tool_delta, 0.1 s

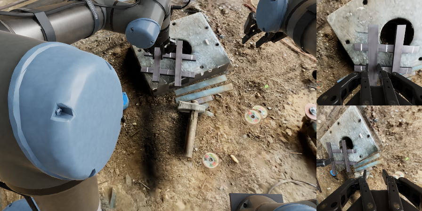R 292 561 447, -26 97 4, 96 26 -13, 44. L -7 685 484, -1 100 -1, 100 0 -8, 25. Camera 748, -1 93 38, 100 1 0

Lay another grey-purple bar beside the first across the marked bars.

R500500500500500500501 L506506523500500500475
